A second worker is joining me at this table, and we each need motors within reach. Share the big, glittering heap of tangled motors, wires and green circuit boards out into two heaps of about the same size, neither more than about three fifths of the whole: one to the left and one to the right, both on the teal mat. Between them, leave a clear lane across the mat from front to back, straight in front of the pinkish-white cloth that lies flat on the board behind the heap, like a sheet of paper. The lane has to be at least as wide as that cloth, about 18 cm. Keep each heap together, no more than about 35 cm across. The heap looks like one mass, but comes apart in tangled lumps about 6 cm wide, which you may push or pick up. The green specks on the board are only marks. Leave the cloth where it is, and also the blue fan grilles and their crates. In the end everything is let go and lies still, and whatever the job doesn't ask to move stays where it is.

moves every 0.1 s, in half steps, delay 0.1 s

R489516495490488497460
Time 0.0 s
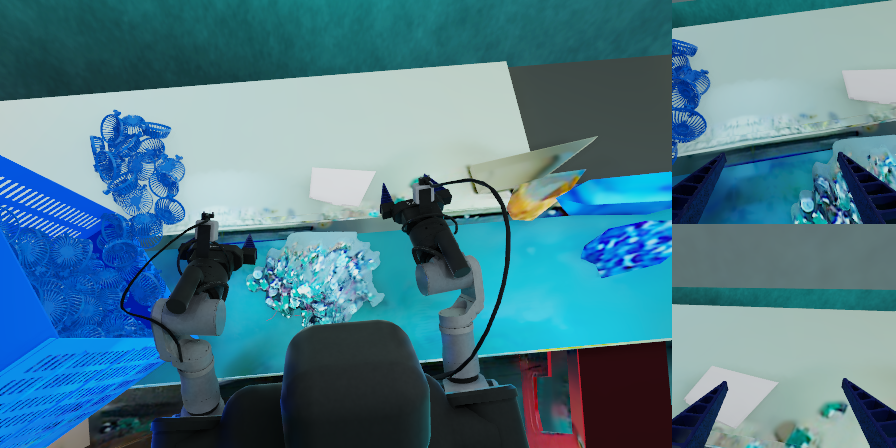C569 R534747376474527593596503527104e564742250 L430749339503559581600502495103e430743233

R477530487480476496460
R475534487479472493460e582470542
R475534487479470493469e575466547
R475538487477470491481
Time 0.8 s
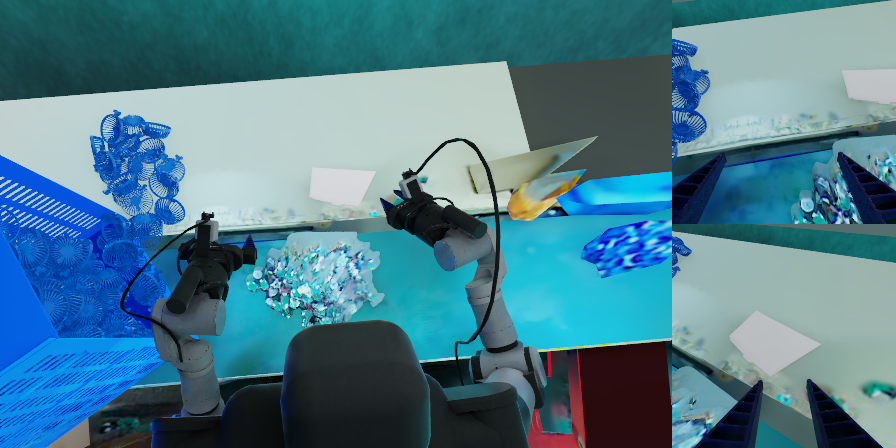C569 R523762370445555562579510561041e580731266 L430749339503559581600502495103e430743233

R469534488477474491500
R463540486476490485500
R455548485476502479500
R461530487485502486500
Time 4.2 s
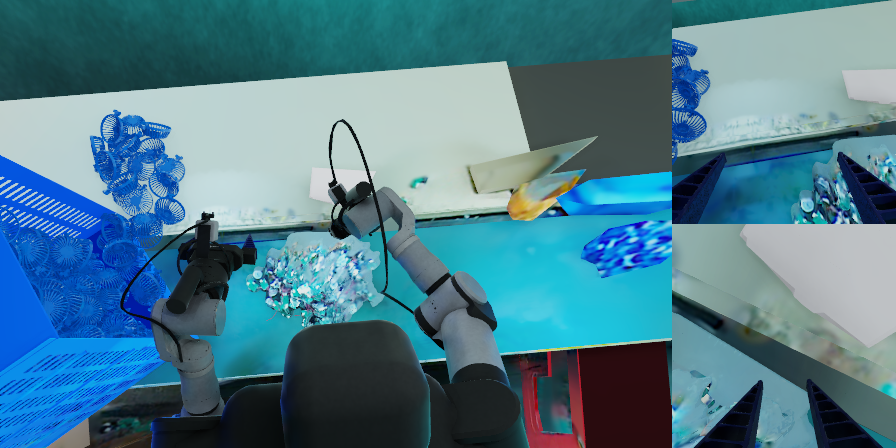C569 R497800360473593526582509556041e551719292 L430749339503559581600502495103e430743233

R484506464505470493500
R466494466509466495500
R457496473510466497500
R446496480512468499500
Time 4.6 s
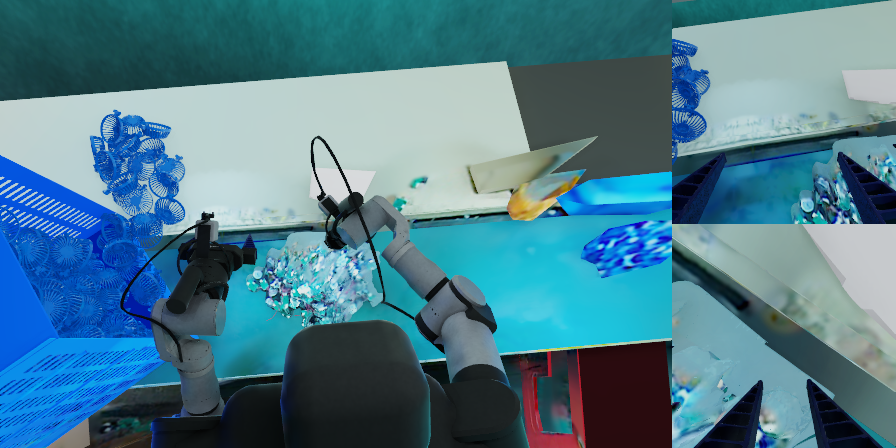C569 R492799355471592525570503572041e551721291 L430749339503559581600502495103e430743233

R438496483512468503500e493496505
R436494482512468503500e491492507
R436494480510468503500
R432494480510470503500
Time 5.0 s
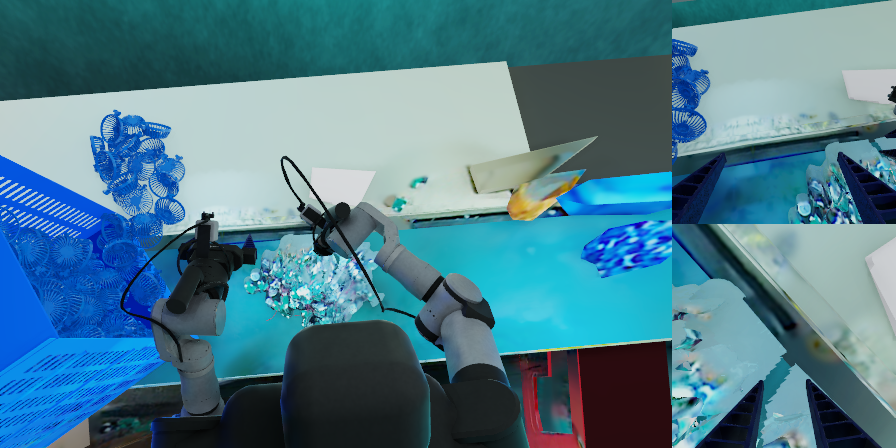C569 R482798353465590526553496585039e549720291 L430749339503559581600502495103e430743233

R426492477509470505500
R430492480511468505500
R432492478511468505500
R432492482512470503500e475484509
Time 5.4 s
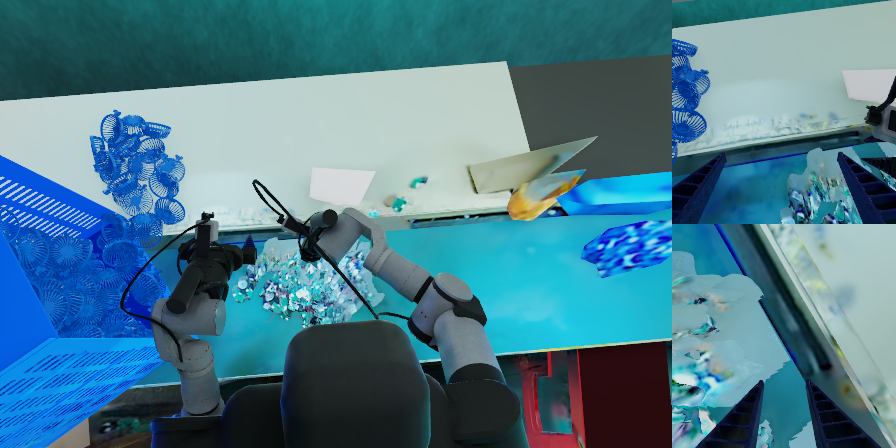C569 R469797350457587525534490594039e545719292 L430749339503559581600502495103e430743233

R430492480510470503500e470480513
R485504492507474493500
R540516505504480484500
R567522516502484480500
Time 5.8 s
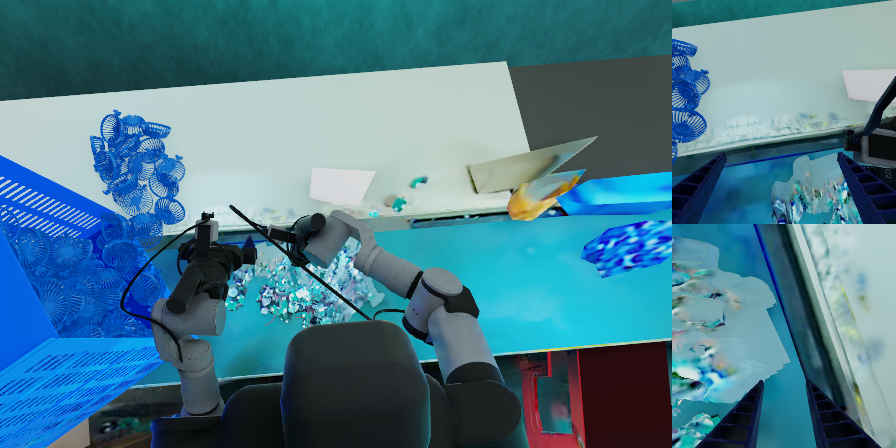C569 R465798348456587521515484598040e542717293 L430749339503559581600502495103e430743233

R566512508498500480500
R566504500493512477500
R563496493491514475500
R563492493493514477500
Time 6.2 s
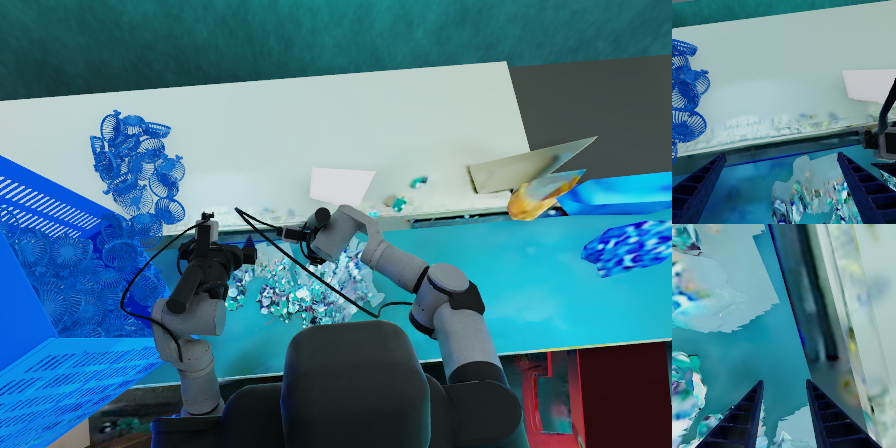C569 R480800348472594518518487597040e545715295 L430749339503559581600502495103e430743233

R565494491493514477500
R569496492493514477500
R571498492494514479500
R574498490496514481500e525488511
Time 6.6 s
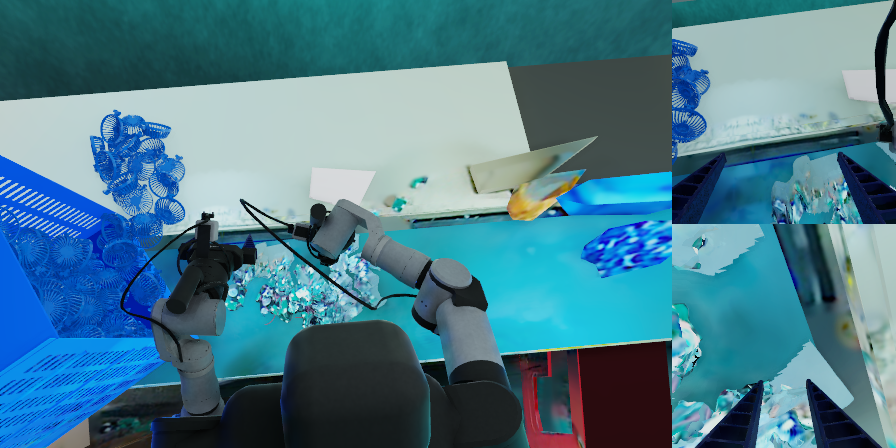C569 R493798346488598515526488596040e547712297 L430749339503559581600502495103e430743233

R572498488496514483500e531490508
R572498490498512484500
R568498490498512486500
R570500488498512486500
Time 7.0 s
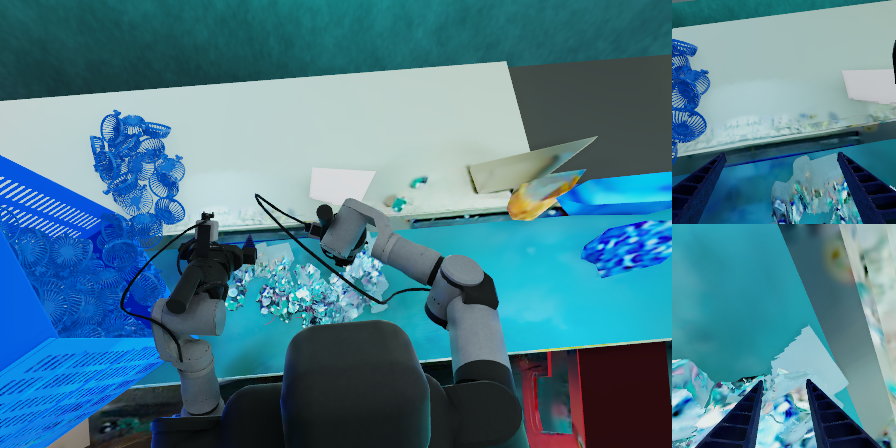C569 R506797344501599514534487593040e552711298 L430749339503559581600502495103e430743233

R570498488498512486500
R572500486498512486500
R574500484498514486500
R576500485496514485500
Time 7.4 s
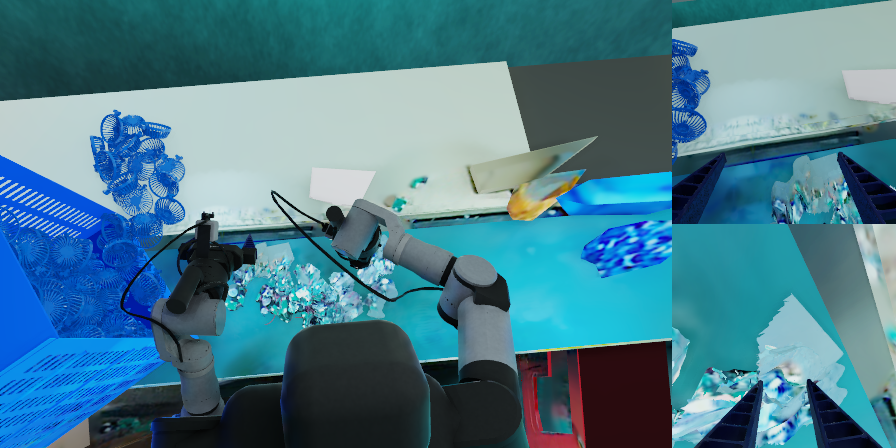C569 R522796341512599511542484589041e559711298 L430749339503559581600502495103e430743233

R572500486496514485500
R566498488498514486500
R509502493500498500500
R452506500501484512500
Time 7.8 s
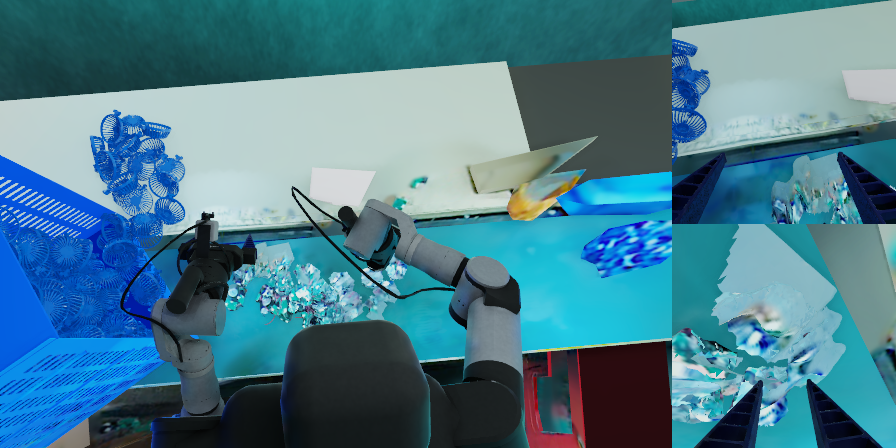C569 R531796340519598509546483587041e562711298 L430749339503559581600502495103e430743233

R423508503502480518500
R419506503502480518500
R415508502502480520500
R413508500501480522500
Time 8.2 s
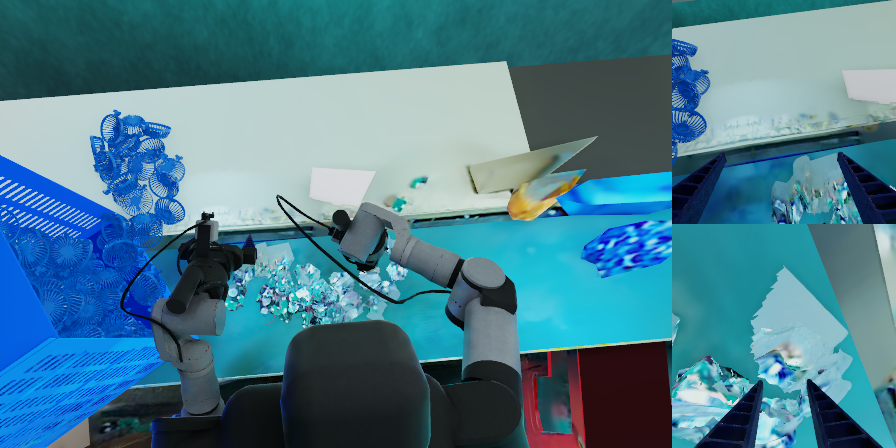C569 R518798341507599513536486592041e560712297 L430749339503559581600502495103e430743233

R408510497499478522500
R404510495499478524500
R500500500500500500500
R500500500500500500500
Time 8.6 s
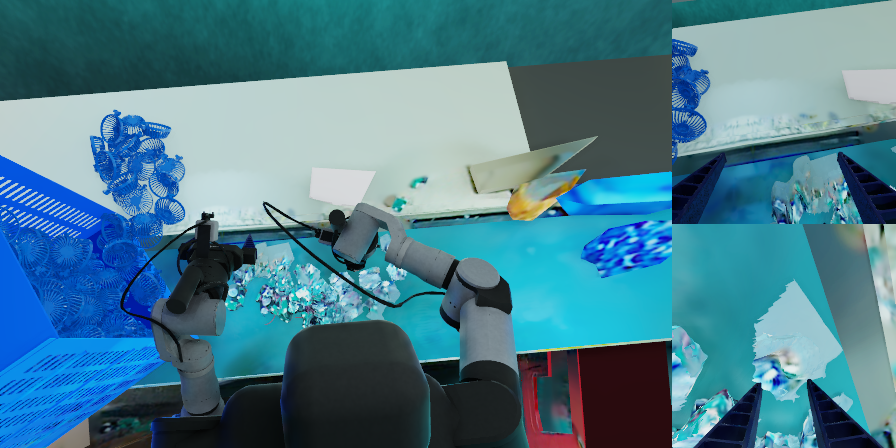C569 R510798342498599514528487595041e559712297 L430749339503559581600502495103e430743233

R508504499
R502502496
Re504500500
hold
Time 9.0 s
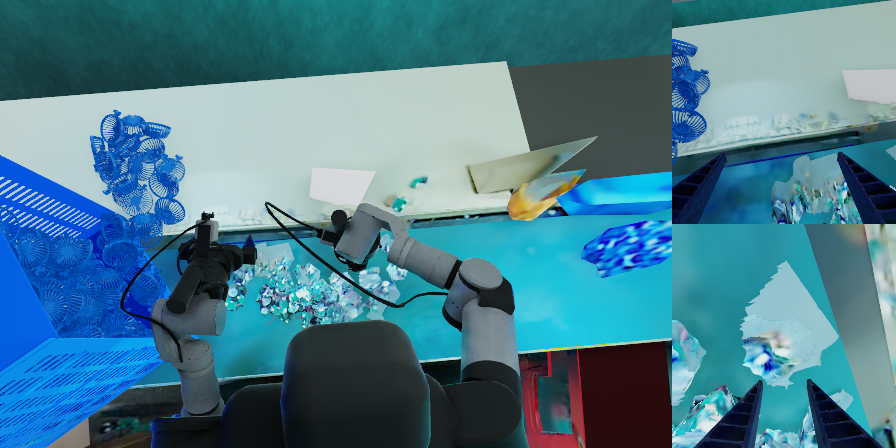C569 R511798342498599514528488595041e560712297 L430749339503559581600502495103e430743233

hold
hold
R514502502497492512485
R532506502493484525485
R548514504493484527491
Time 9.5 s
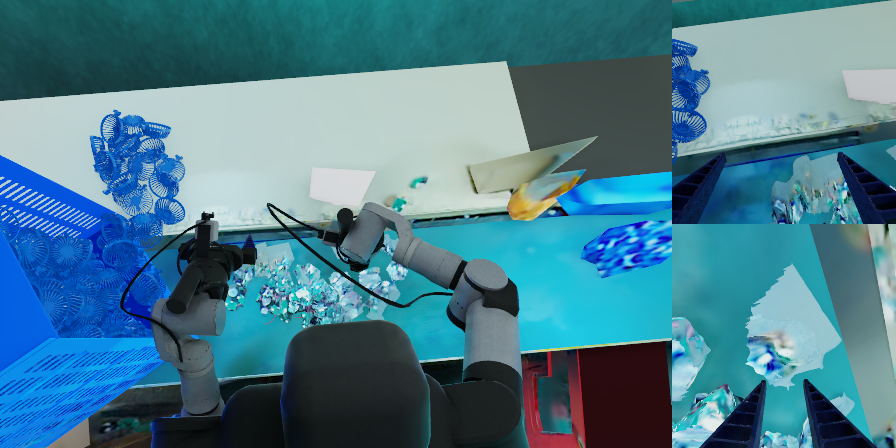C569 R514799342488599511523492597027e565712296 L430749339503559581600502495103e430743233

R538518500493484529500
R496512502496490518500
R463504508501498506500
R429494506504496504500
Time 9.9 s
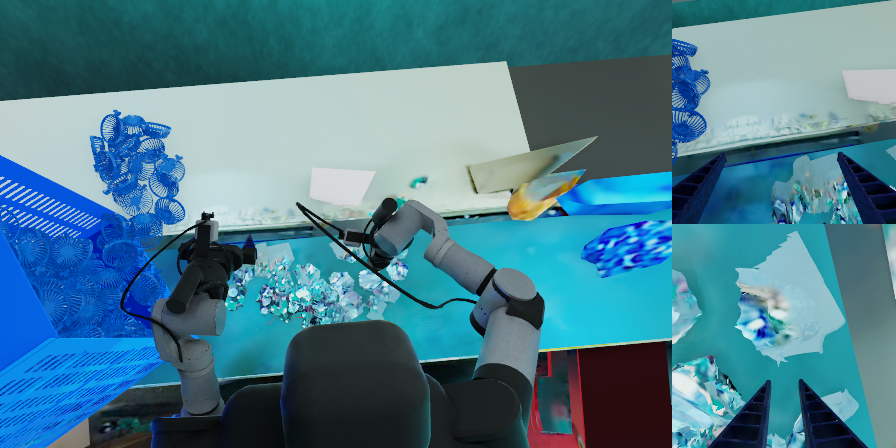C569 R514801342475597506516498599027e572713293 L430749339503559581600502495103e430743233

R439496505504498502500
R439498505504498502500
R437498505506498503500
R437498505506498503500
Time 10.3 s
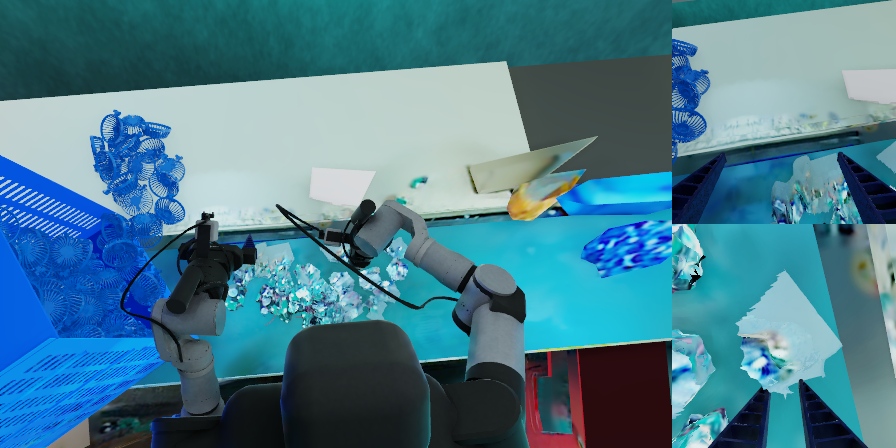C569 R502801343473596509514495599027e564714295 L430749339503559581600502495103e430743233

R435498503504498504500
R437496505503498506500
R439496507505498507500
R439496509505500509500
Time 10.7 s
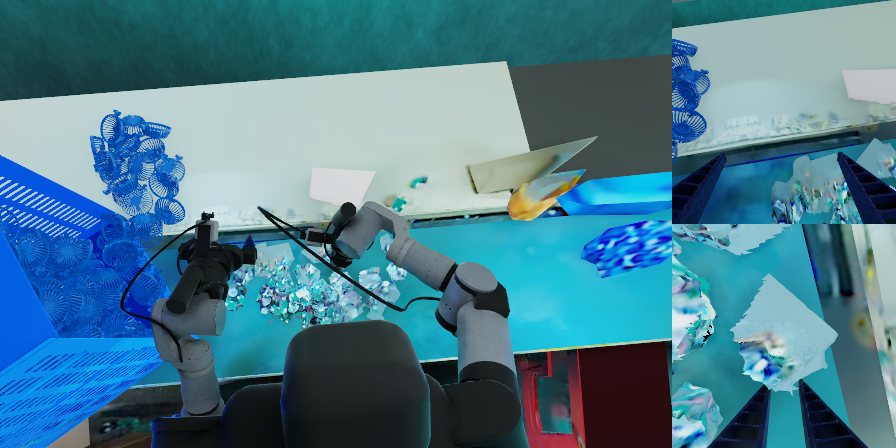C569 R489800344469594511513492599027e556715296 L430749339503559581600502495103e430743233

R437496509507500511500
R438496511507500513500
R436496511506500515500
R461496508503500508500
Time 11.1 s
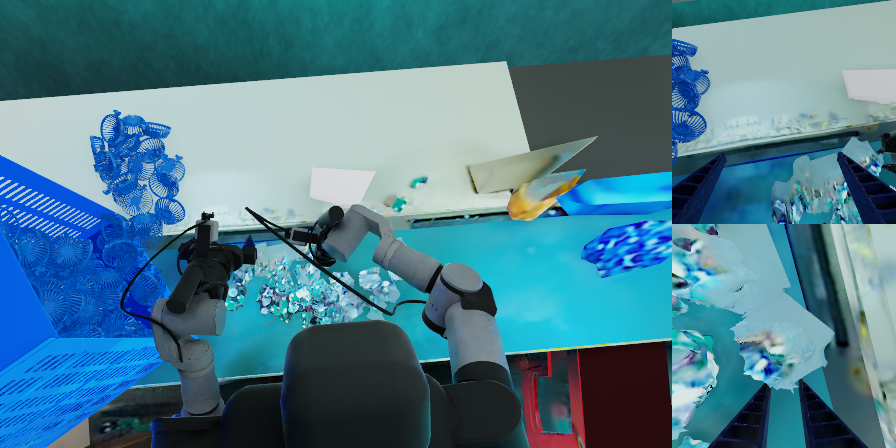C569 R477800346461591515514489598027e550716295 L430749339503559581600502495103e430743233

R467496506503500506500
R461496508503500508500
R455496505505500511500
R470494501503500506500
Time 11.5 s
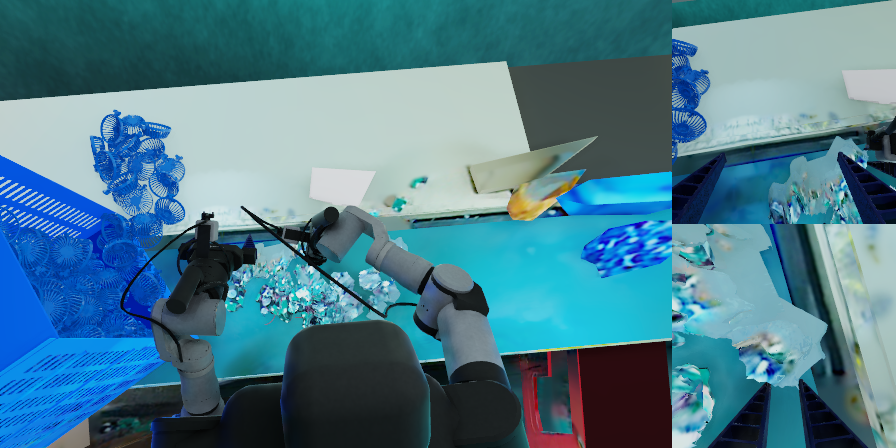C569 R471799348457588518515487598027e546716295 L430749339503559581600502495103e430743233

R476496499502500504500
R474498499502498504500
R472496499501498506500
R476496499501500506500
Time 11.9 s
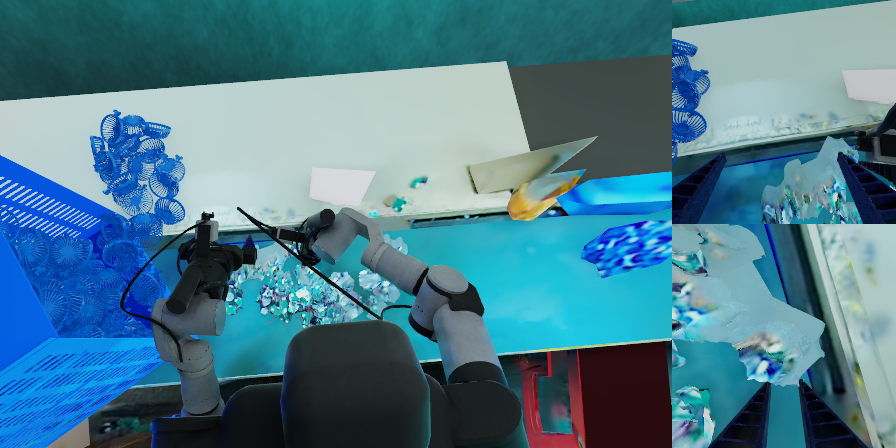C569 R467799348455587519515486598027e544716294 L430749339503559581600502495103e430743233

R476496501
R476496499502500504500e489490507
R478494501501498506500e493488507
R488496501
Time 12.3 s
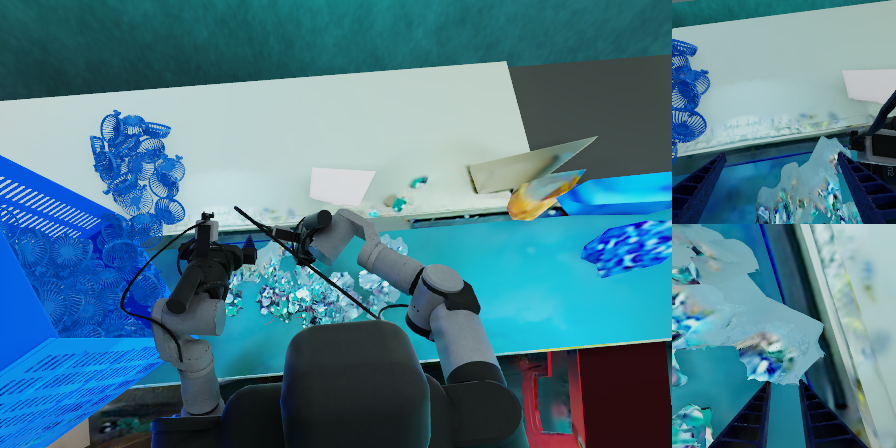C569 R463799348452586520515486598027e542715294 L430749339503559581600502495103e430743233

R494500501
R494498499
R496498500
R496498500
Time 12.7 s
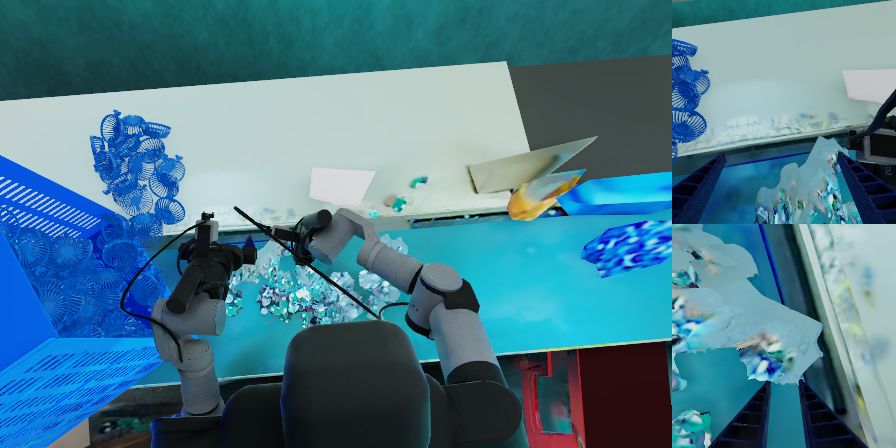C569 R463799349452585520515486598027e542715295 L430749339503559581600502495103e430743233

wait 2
R527502491497500492500
R558504485492500483500
R568504488492500479500
R568504484492498481500
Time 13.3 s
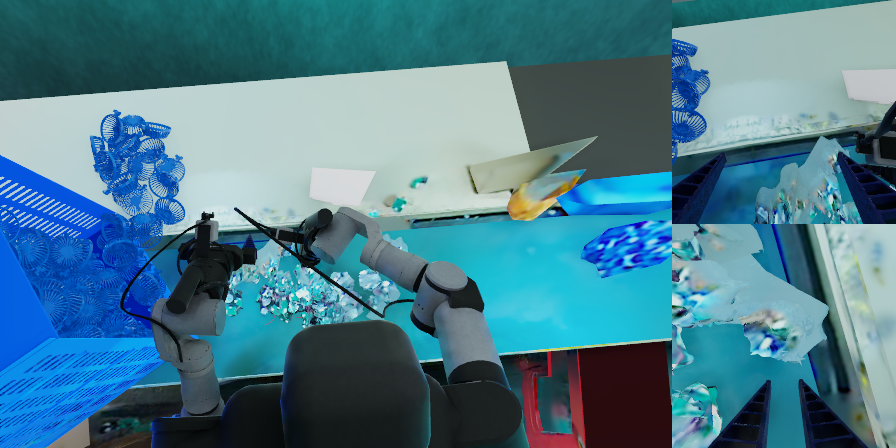C569 R471799346460590516514489598027e545714296 L430749339503559581600502495103e430743233

R567504478490494483500
R563506481490496485500
R552506466489492487500
R548506451485486486500
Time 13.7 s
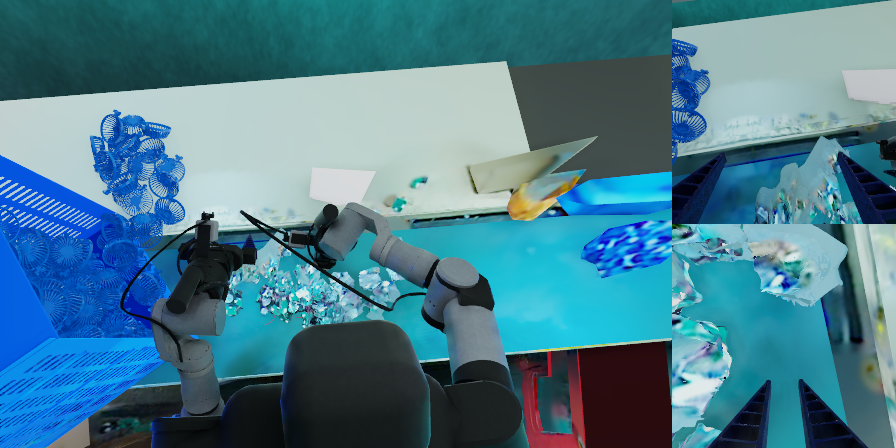C569 R483800341470595507508495600027e550713297 L430749339503559581600502495103e430743233

R532506465489490493500
R498500468492492501500
R477498455491488505500
R459496453493488505500
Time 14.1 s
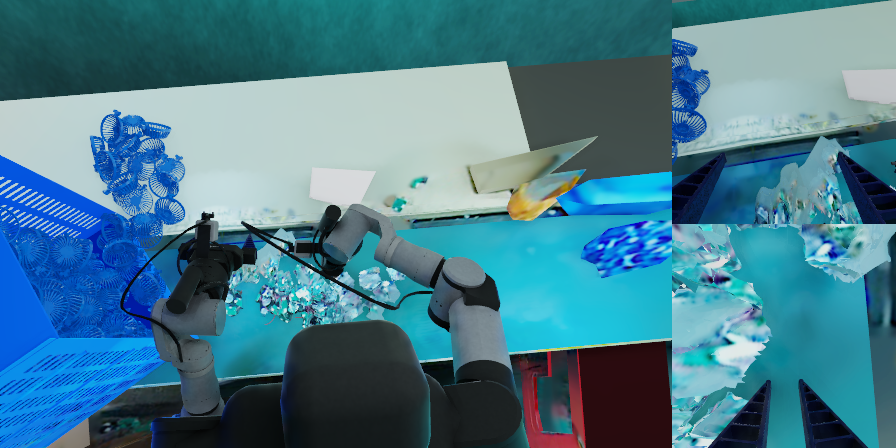C569 R483800331470595497498503600027e551713297 L430749339503559581600502495103e430743233

R452496460495492505500
R449496470500494504500
R452498478502496504500
R460498483
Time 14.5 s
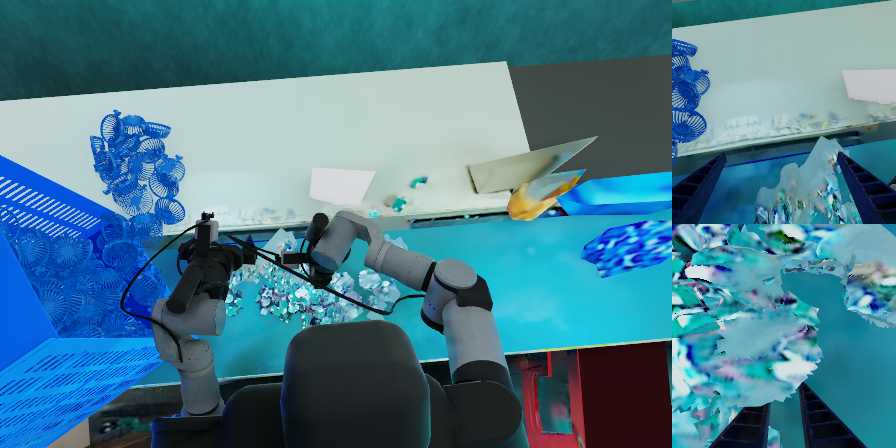C569 R475799327468595496494503600026e548713297 L430749339503559581600502495103e430743233

R477500489
R481500492
R479500490500500502500
R477500489
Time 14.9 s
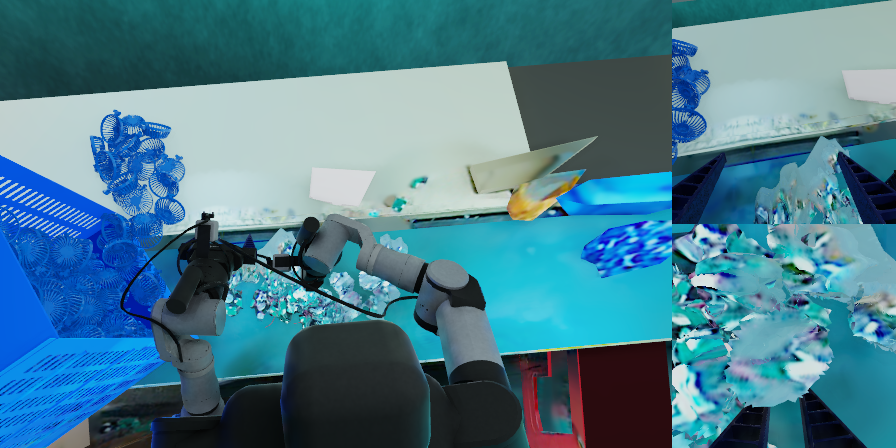C569 R470799325467594496494502600026e544714296 L430749339503559581600502495103e430743233

R481500490500500502500
R481500490500500502500
R481500490500498504500e493492505
R479500488e493490505
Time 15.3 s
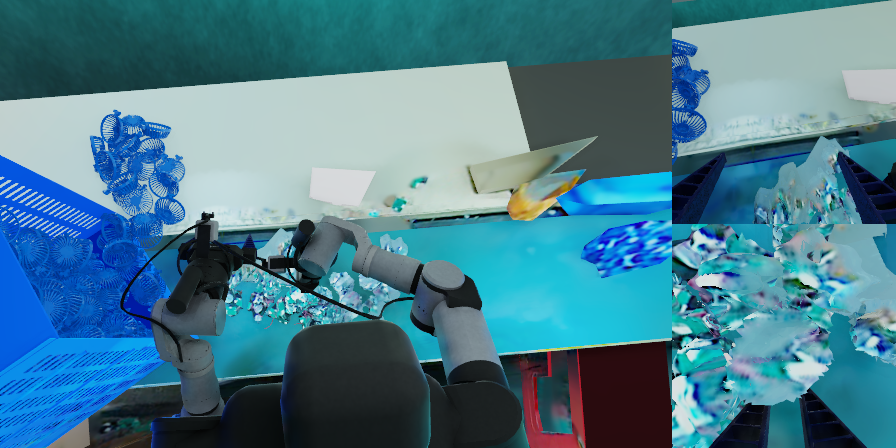C569 R467799324466594496494502600025e543713296 L430749339503559581600502495103e430743233

R487500492
R493502495
R495502495
R496500496
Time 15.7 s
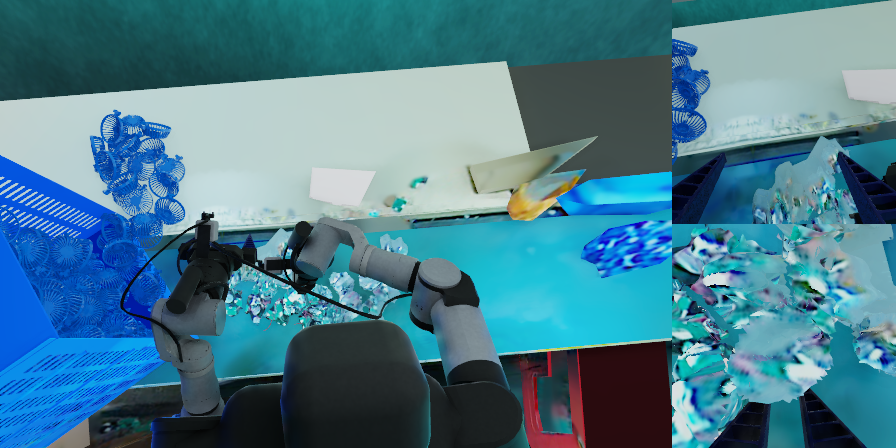C569 R466799324466594496493502600025e542712297 L430749339503559581600502495103e430743233

R496500496
R496500496
R496500496
R496500496
R496500496
R512502501495510491518
R525504507488522481518
R538504498483524474511
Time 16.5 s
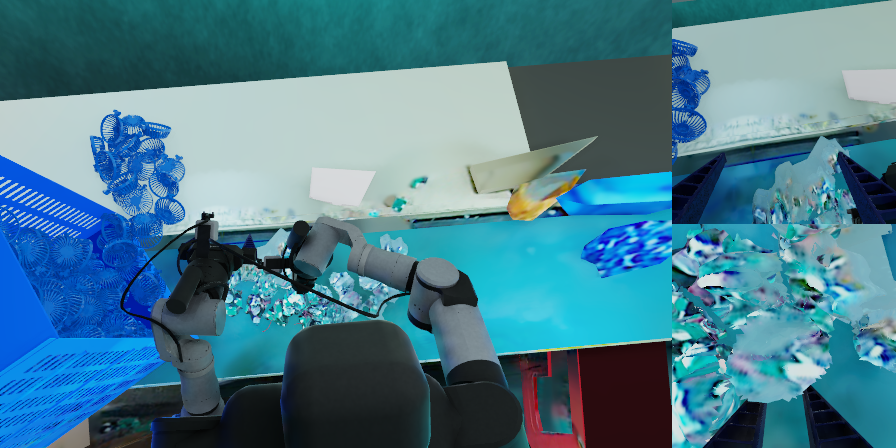C569 R467799324471595494501506600041e539711297 L430749339503559581600502495103e430743233

R544502489483524472500
R547500479487520470500
R554500470489516471500
R564502469491504471500
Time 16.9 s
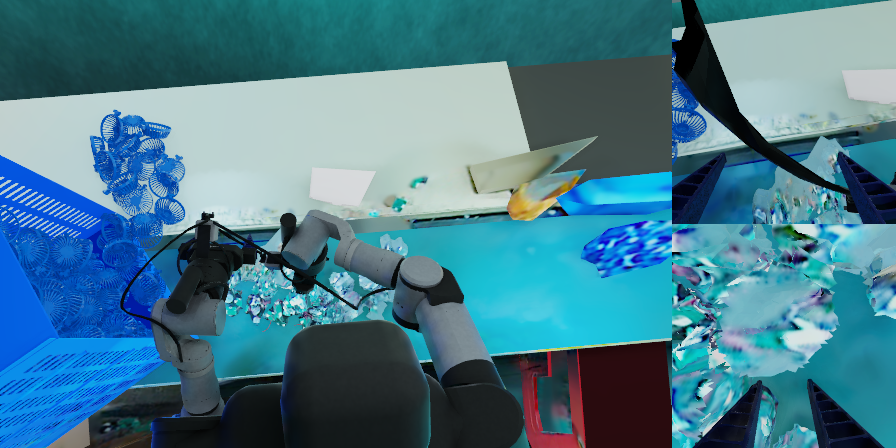C569 R475798319488598487518515597042e533709297 L430749339503559581600502495103e430743233

R572504472495496471500
R573502480497494473500
R574500488499492476500
R579500497500492482500e534490516
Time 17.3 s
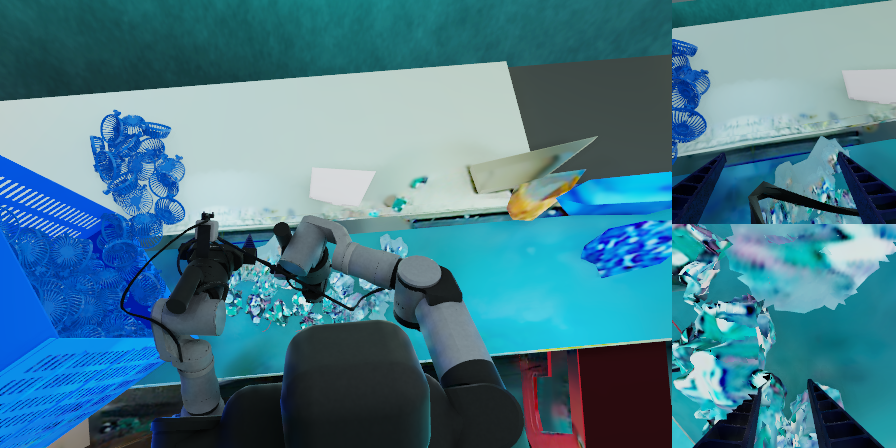C569 R488798313506599484516515598042e535708297 L430749339503559581600502495103e430743233

R578498501502490486500e548490518
R582498507502488486500
R578500505501488488500
R580500505501492492500
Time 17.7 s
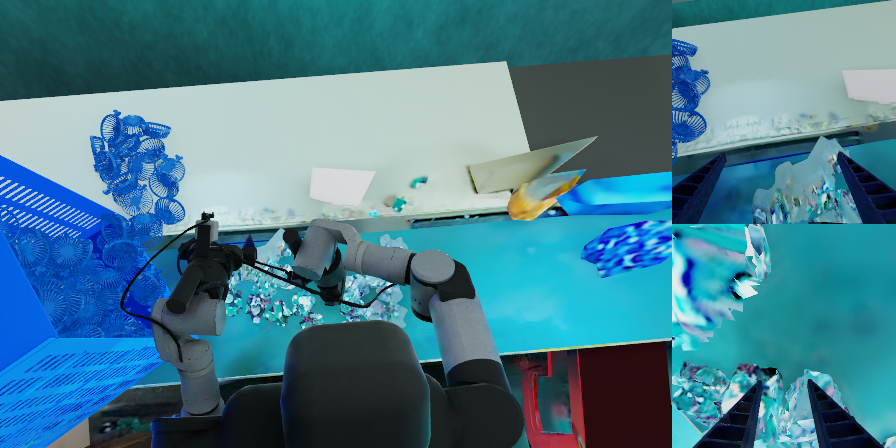C569 R501798313514598485509514599042e543707300 L430749339503559581600502495103e430743233

R582500505503496492500
R582502505503498494500
R580502503503496494500
R580500505501496494500
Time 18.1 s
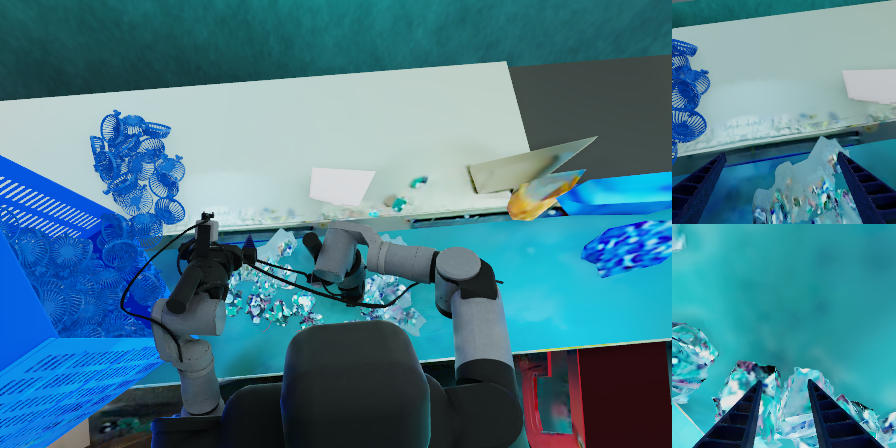C569 R514798314516598487506512599042e555706301 L430749339503559581600502495103e430743233

R580500503
R578502503501498494500
R568502502
R554502502
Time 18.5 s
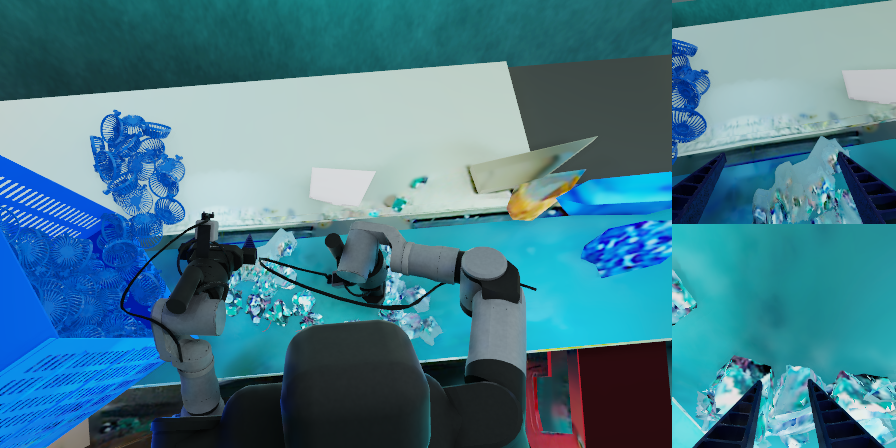C569 R526797314517598488504512599042e564705301 L430749339503559581600502495103e430743233

R544504501
R500500500500500500500
R500500500500500500500
R492500497
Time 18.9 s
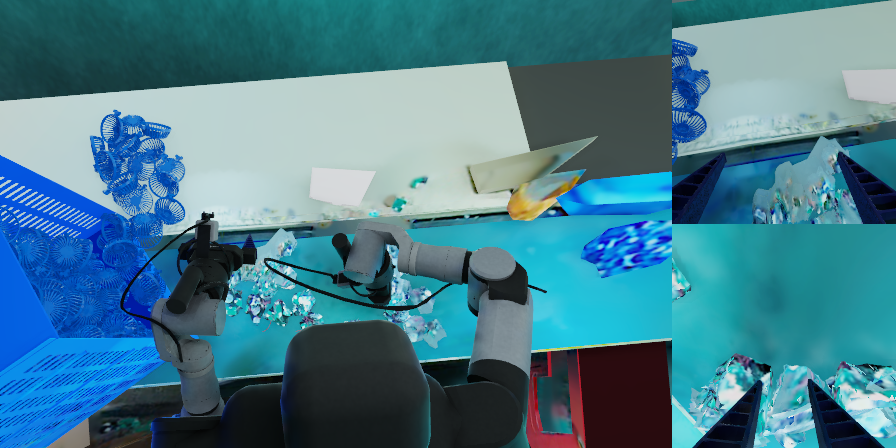C569 R526797313517598487503512599042e566704300 L430749339503559581600502495103e430743233

R505498507
R505498507
R505498507
R505500505
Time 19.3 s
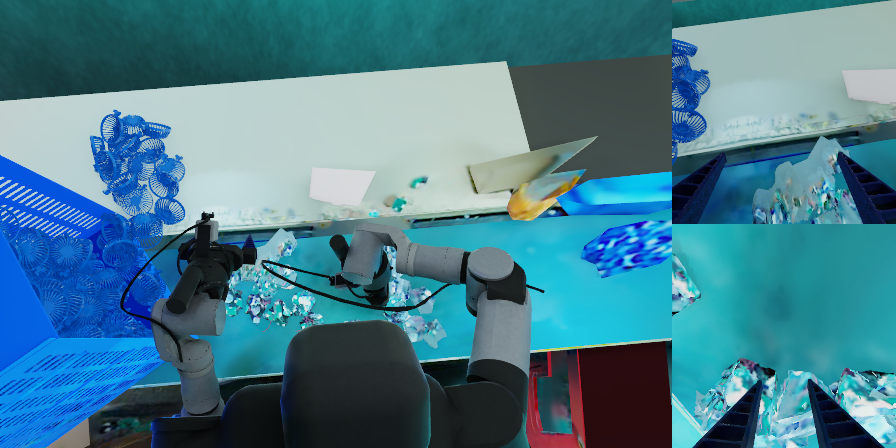C569 R526797313517598488503512599042e566704300 L430749339503559581600502495103e430743233

R504500502
hold
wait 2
R470502499501502510492
R440506495500502518492
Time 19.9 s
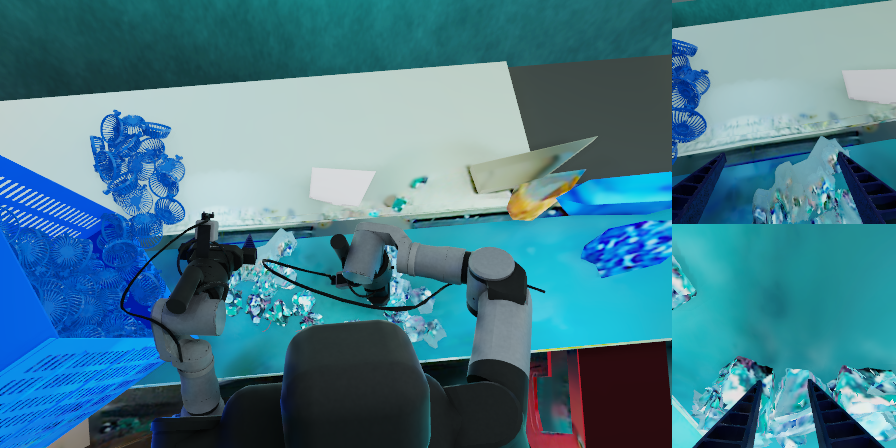C569 R525797314514598488504512599040e566705300 L430749339503559581600502495103e430743233

R423506491499502522494
R451504492498502514500
R451504492498502514500
R434506492500504520500
